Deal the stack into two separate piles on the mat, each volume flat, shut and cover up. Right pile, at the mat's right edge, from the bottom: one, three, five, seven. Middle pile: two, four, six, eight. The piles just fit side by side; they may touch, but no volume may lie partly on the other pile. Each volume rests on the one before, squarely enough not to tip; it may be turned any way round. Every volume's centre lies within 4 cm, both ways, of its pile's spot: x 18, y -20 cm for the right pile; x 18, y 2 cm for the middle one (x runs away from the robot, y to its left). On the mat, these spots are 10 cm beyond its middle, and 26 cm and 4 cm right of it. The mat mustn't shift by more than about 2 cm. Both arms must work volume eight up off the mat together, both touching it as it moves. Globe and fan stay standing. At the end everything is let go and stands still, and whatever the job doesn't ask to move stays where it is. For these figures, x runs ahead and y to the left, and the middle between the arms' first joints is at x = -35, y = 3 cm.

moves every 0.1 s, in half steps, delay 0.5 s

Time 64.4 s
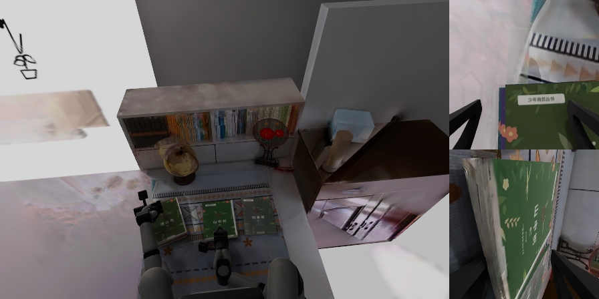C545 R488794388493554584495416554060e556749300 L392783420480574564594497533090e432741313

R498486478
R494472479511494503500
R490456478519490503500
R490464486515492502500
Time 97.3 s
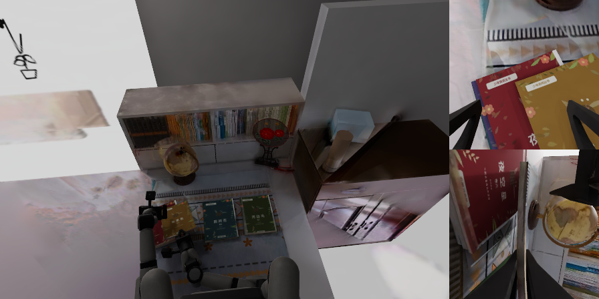C545 R440776384462534586487406531007e533749309 L406774412502575567600497500090e428746303

R494482502
R496490501
R496494499
R498496499
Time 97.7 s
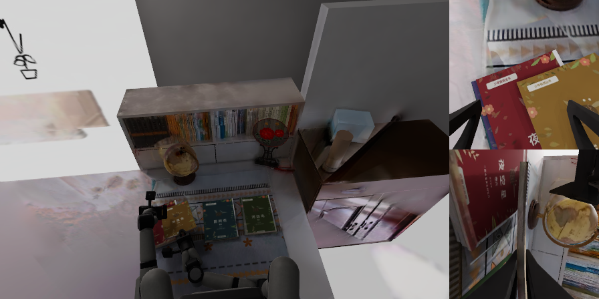C545 R440776384462533586487406531007e533749310 L406774412502575567600497500090e428746303

R498496501
hold
hold
hold
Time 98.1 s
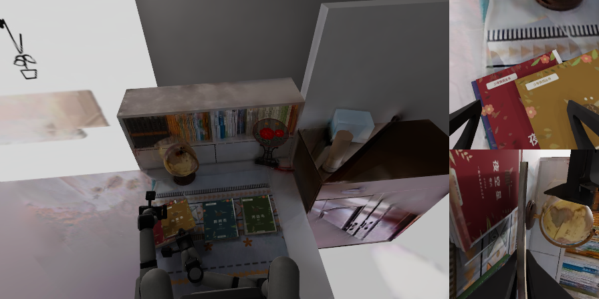C545 R439774384462532587487405529007e533749310 L406774412502575567600497500090e428746303

R530500505500504500494
R560502507
R573508510500506500494
R579518510499508498494
R580510512500508500494
R573504510502506499494
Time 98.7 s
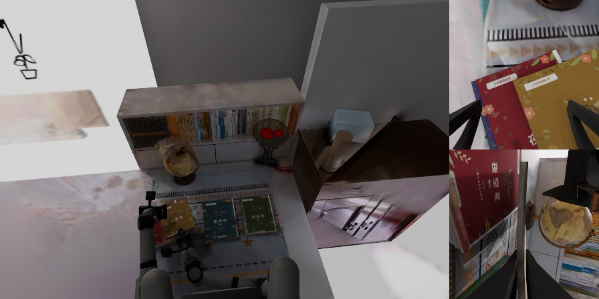C545 R440772384461532587488405529007e536749310 L406774412502575567600497500090e428746303

R577508511501506498494
R579508510500506500494
R576506513500506500494
R575508511500506500494 L484514508499488498500
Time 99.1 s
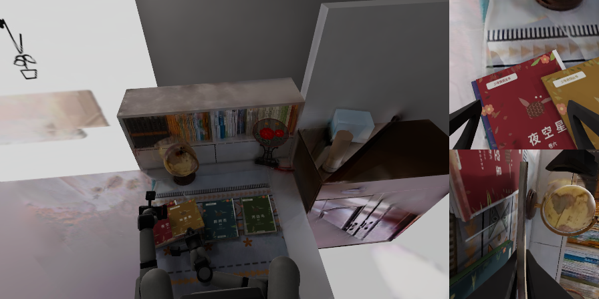C545 R453773385464532588489405530007e545748308 L406774412502575567600497500090e428746303

R573510504500506500494 L469530516499476498500
R574508505502506499494 L466532519500474500500
R576512505499506498494e551478491 L468526519502476499500
R578512506e551474491 L466526519502474499500
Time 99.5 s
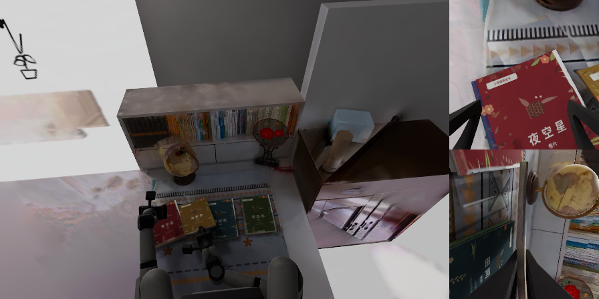C545 R468773388468531590490405530007e555746306 L406774412502575567600497500090e429746303

R574508507499506498494 L469526516500476500500
R578500515504508499494 L477528516500480500500
R576506507501506502494 L474524517502480501500
R574510505500506500494 L475524515501480502500
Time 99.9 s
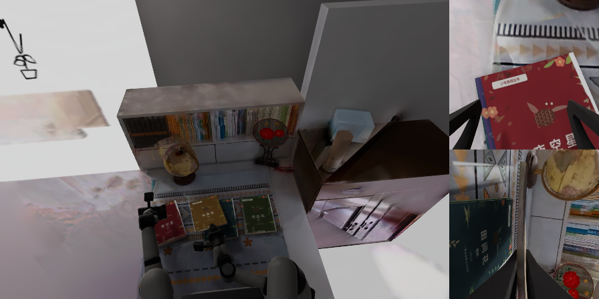C545 R481773388471531590491405530007e565743304 L401781415494575566599495515090e434746307

R575512503499506498494 L495524505500488500500
R575508503500504500494 L508520500
R574506505500506500494 L509522496
R576508507499506498494 L511526487
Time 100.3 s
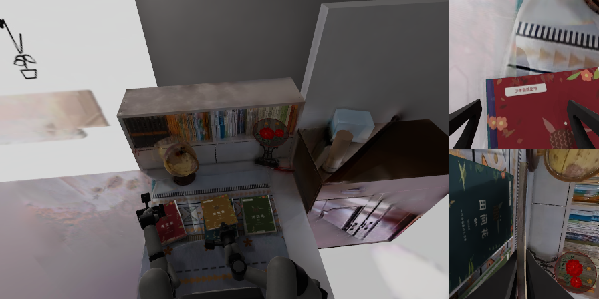C545 R495773391474530592492405529007e573739302 L395788418484574565595495529090e439745313

R573506504500506500494 L512522484
R573504504 L514522484
R575508503499506498494 L515512486
R575508503 L523512484
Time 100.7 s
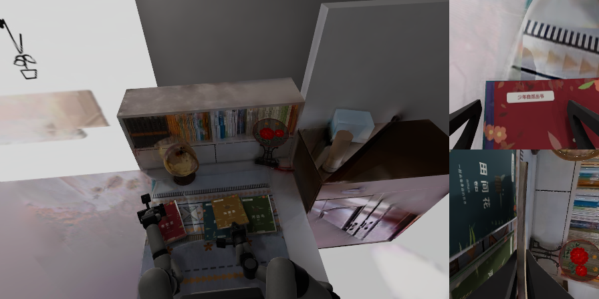C545 R509775392478532592493405531007e581734298 L395791419482574565594494534090e442744315

R574504505502506499494 L523512484
R574504505502506499494 L523512484
R576504505500506500494 L525512483
R573504504 L525514485
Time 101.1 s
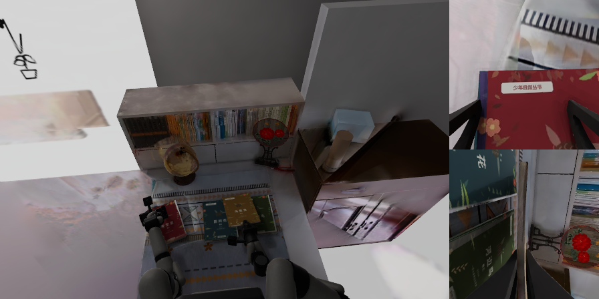C545 R522775394481532593494405531007e587729296 L398794418481574565594494534090e444746313

R548512502501504498494e507504478 L528514482
R523526500e493530473 L535512483
R508540492496504501494 L540514479
R508544490494504502494 L536512480
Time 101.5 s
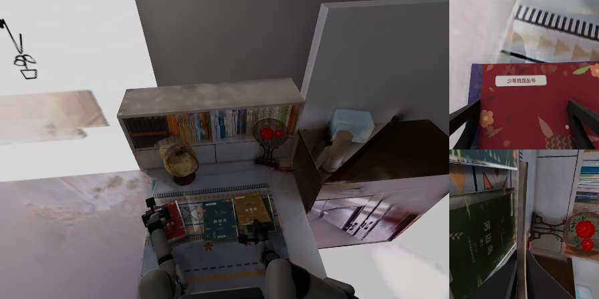C545 R536776395484532593496405532007e591724294 L402794416480573565594495534090e447748310

R511532493493502498514 L536514478
R507520496493500498510e496514485 L534512479
R509524494487500497523e498508484 L534514481
R507532488481502497515 L530512482
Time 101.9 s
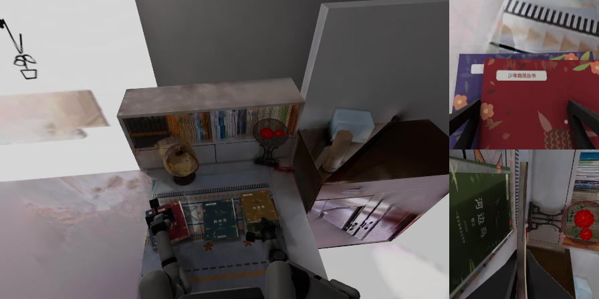C545 R541777396486530594497405530007e593724291 L408794414480573566594495534090e450750308

R504542484472502497524 L528512482
R506542490470502497517 L528512482
R508536498472500497524 L513498486
R509528504474500496516 L503484487
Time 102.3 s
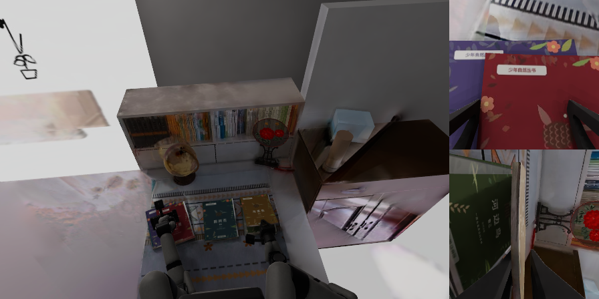C545 R542780397487533593495406533022e591727290 L414794412480573566594495534090e454752305

R515518471484502496509 L496476491
R519512439493502498500 L493470498
R516512426 L493476498
R519508439502502499500e523458494 L482466503499512502500
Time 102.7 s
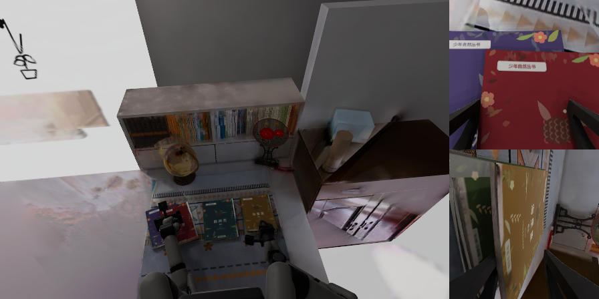C545 R541787395487549586494413549052e592726290 L419794410481573565594494534090e456753303

R520490458512502499500e518464497 L471458508499522502500
R484494471508500500500 L461456508501524504500
R451506480502498499500 L463460508501524504500
R437516479499496502500 L468472504499522502500
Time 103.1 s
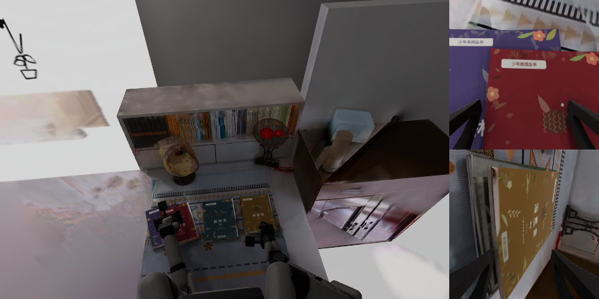C545 R542787387487554583493416554061e595721290 L418790408481575564594494535090e454753302

R438516483499498502500 L466470505499522502500
R441514487500498500500 L467466507501524502500
R443516486498498501500e473532507 L464468505501522504500
R446516489500498500500e472528513 L473484501499512504500
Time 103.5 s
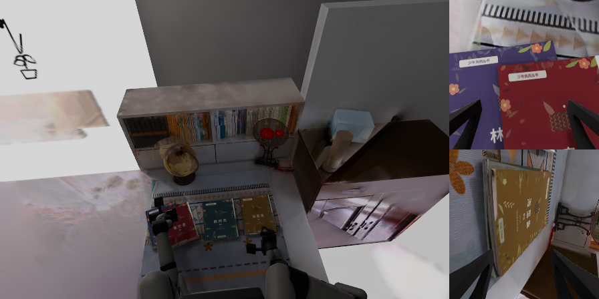C545 R538784383487547587492412546061e595720289 L413783410492575566598495518090e443752302

R442510492502496499500 L488494501
R444510492
R443516488498498499500
R439518487499496498500
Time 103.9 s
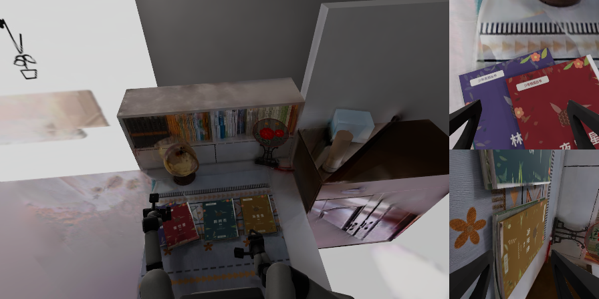C545 R524785379482545587493411545061e589729287 L408777411502574567600496501090e432749302

R441518489500496500500
R441518489500496500500
R439516487499496498500e459524519
R440516485499496498500e461522518
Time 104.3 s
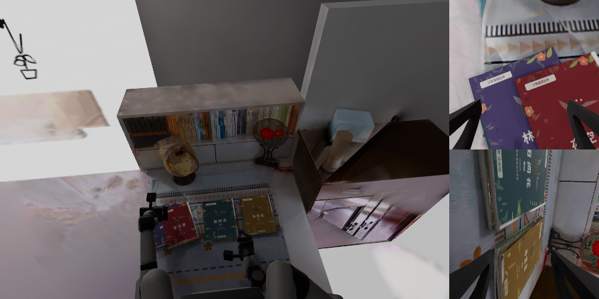C545 R511784378480542588492409542061e583735289 L406776411502575566600498500090e428747301

R440516493
R437518496499498498500
R436520492498496501500
R438520493500496500500
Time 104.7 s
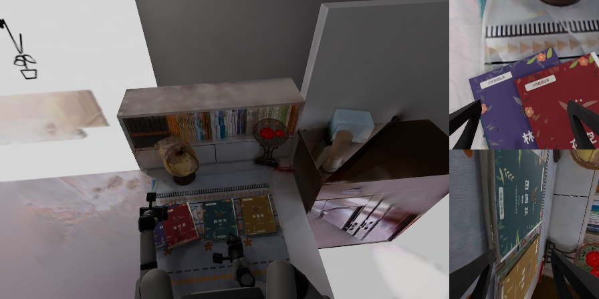C545 R497785376476540589491408539061e575741291 L406776411502575566600498500090e428747301

R436522494500496500500
R435520490500494500500
R435520490
R431522489499494498500
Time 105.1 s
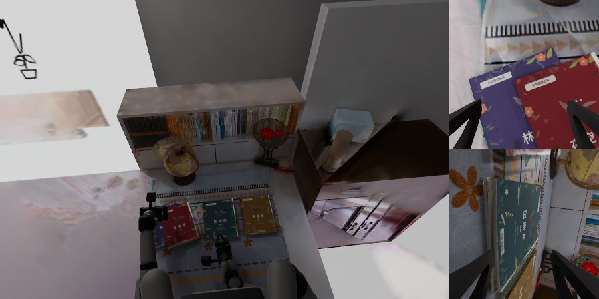C545 R484785375473537589491407536061e566746294 L406776411502575566600498500090e428747301

R433520491
R435520490500496500500
R435522488500494500500
R437522488500494500500e451504511
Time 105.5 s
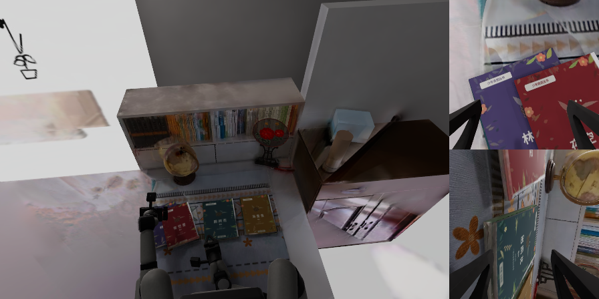C545 R471786375471534589490406533061e555750295 L406776411502575566600498500090e428747301

R462518487e469502508
R471516491
R476516496498500499500
R474516494499498498500
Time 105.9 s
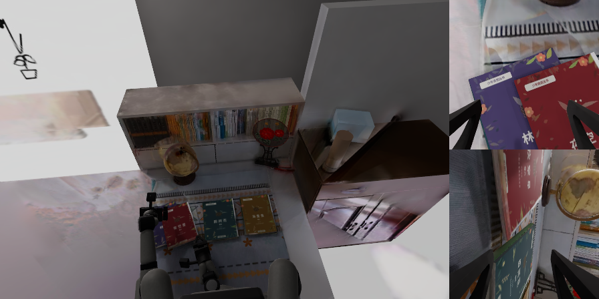C545 R458787376468532589489405531061e545753297 L406776411502575566600498500090e428747301

R480518493
R483518492
R485516491
R489516490498498501500
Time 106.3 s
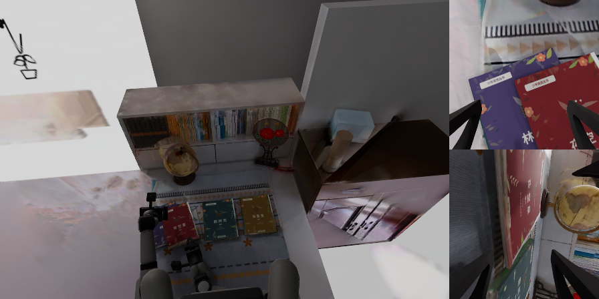C545 R449788374466532588489405530061e538753298 L406776411502575566600497500090e428747301

R493520487
R495524489
R493522489
R491518490
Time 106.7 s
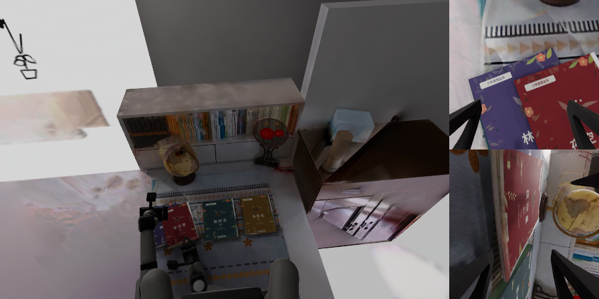C545 R445788375466530589489405528061e534753299 L406776411502575566600497500090e428747301

R496518491
R502518491
R504520491
R506520490
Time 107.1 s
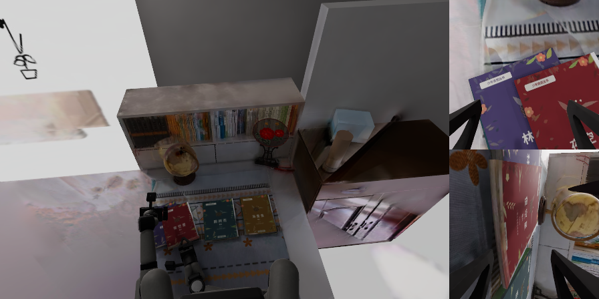C545 R443788374464530589489405528061e532753299 L406776411502575566600497500090e428747301

R504520491
R504520491
R504516493
R503508495
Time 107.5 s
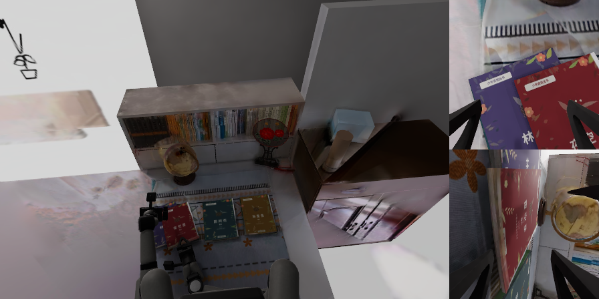C545 R442788374464530589490405528061e531753299 L406776411502575566600497500090e428747301

R501504498
hold
hold
R494504526
R486506555
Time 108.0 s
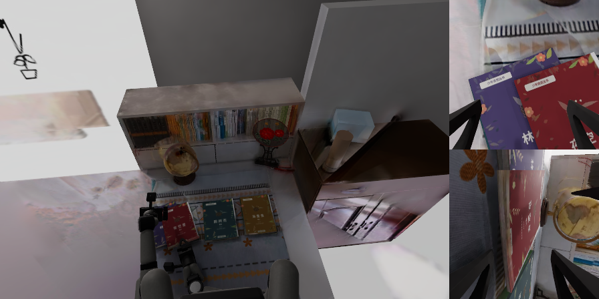C545 R442790373464531588489405529061e531754299 L406776411502575566600497500090e428747301

R488500563
R485486554
R491488527502498501485
R497488513500500500485
R500478506500500500477
R500468508500500500486
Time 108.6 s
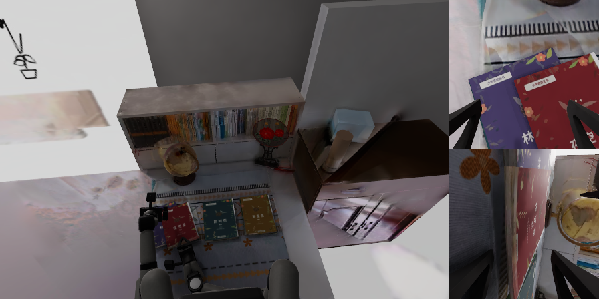C545 R440792380464531588488405529061e528753301 L406776411502575566600497500090e428747301

R498456507502500501478
R498454507502500501486
R498452507500500500477
R498450507502500499486
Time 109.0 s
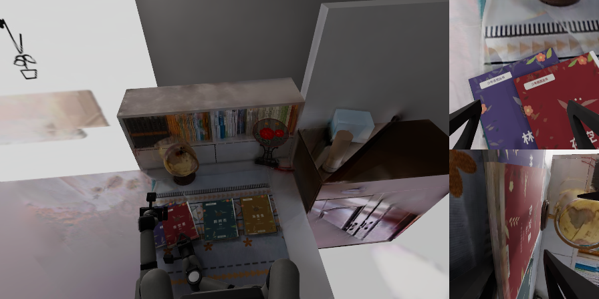C545 R440791383464531588488405529038e527752303 L407776411502575566600497500090e428747301

R499452504500500500493
R502458499499500498494
R501466502502500499494
R498474507
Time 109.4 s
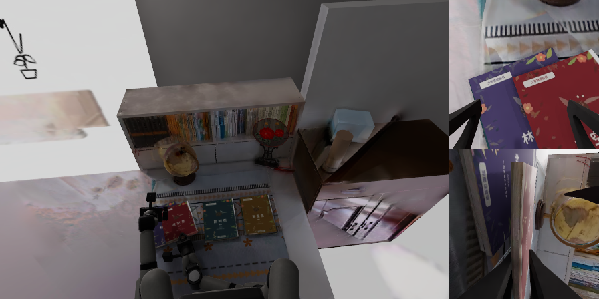C545 R439783384464531588489405529008e529751305 L407776411502575566600497500090e428747301

R498480507
R497480505
R497480505
R496480507
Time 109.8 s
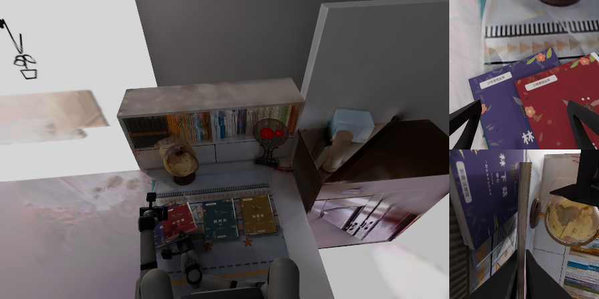C545 R440778383464533587488406531007e531750307 L407776411502575566600497500090e428747301

R495486505
R497492503
R498494501
R500496500
hold
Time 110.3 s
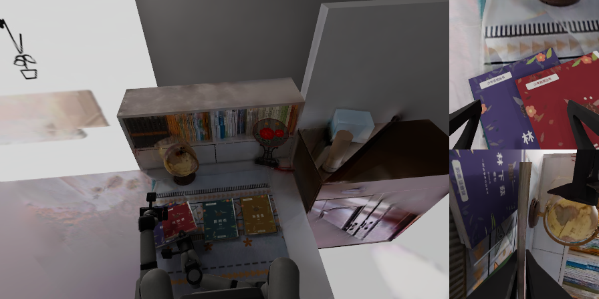C545 R440777384464532588488405529007e531750307 L407776411502575566600497500090e428747301

hold
hold
hold
R530500505500504500494
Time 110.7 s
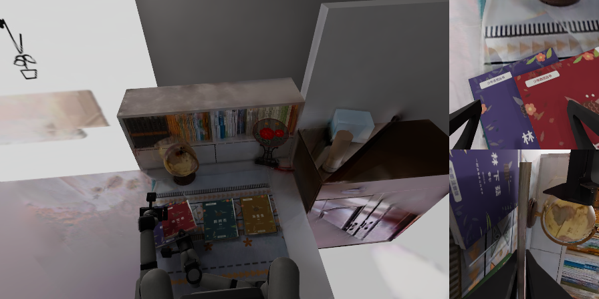C545 R439776384464531588488405529007e532750307 L407776411502575566600497500090e428747301

R560502509500508500494
R580506512499512498494
R554514509497508497494
R555512512498508499494
R566504514498510501494
R578506515500512500494
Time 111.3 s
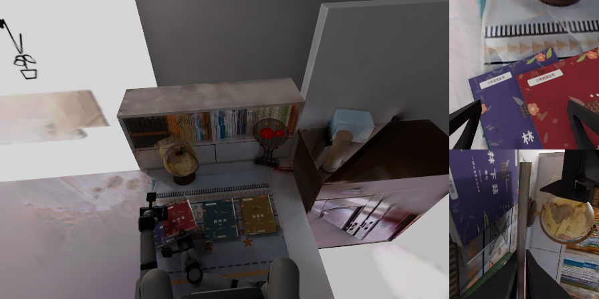C545 R443774384465530589490405528007e534750307 L407776411502575566600497500090e428747301

R582512514499512498494
R582508512500512500494
R573508510500512500494
R573508510500512500494
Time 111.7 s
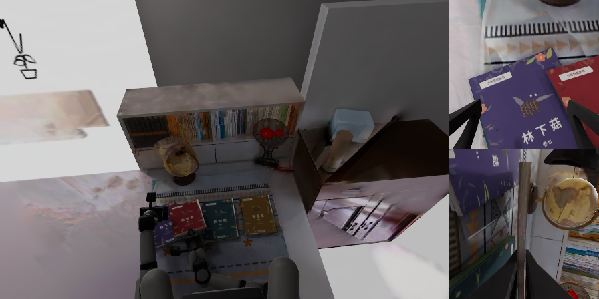C545 R454774385470531590491405530007e542750306 L407776411502575566600497500090e428747301

R575508509500512500494e544488493
R565506510500510500494e536490497
R567508511499510498494
R574498514502510499494
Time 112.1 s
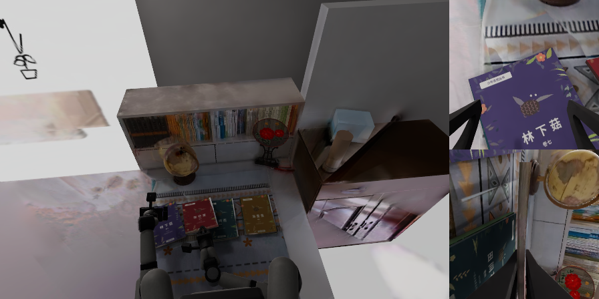C545 R469775388477531592493405530007e551749304 L407776411502575566600497500090e428747301

R554502511502508499494
R530518503
R510524497500504500494
R512526499
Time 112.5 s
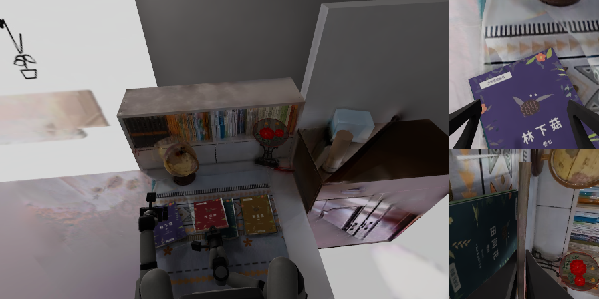C545 R480776389483533593495405532007e557748303 L407776411502575566600497500090e428747301

R513526501
R510522499496502499514
R508520498494502500510
R507524494485502498524
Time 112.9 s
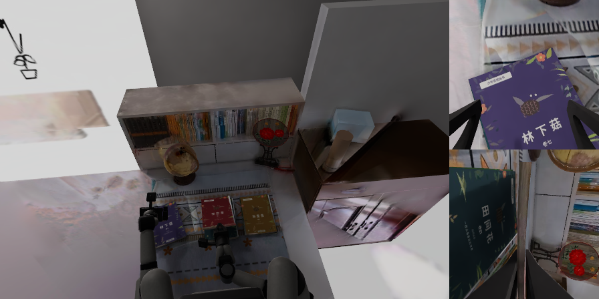C545 R487776391486531594496405531007e561747301 L407776411502575566600497500090e428747301

R505532488479502497515
R506534490474500496524
R506540490472500497517
R509538496472502495524
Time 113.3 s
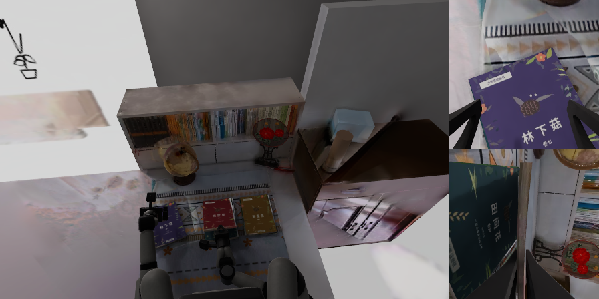C545 R488779390487532594496405531017e560747300 L407776411502575566600497500090e428747301

R506532498472502497516
R508520469483500498508
R511510439494500500500
R512514429
